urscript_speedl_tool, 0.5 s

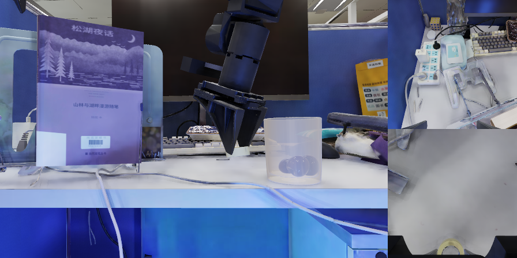R 75 26 422, -26 93 26, 71 0 71, 38. L -303 -198 377, 1 67 75, 100 0 -1, 74. Camera 73, 0 -1 100, 100 1 0

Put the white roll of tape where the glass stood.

speedl(in_tool([-0.009, -0.001, 0.024, 0.00, 0.00, 0.00]), a=5) # right
rq_move(137) # right
speedl(in_tool([0.000, 0.000, 0.000, 0.00, 0.00, 0.00]), a=5) # left
rq_move(1) # left
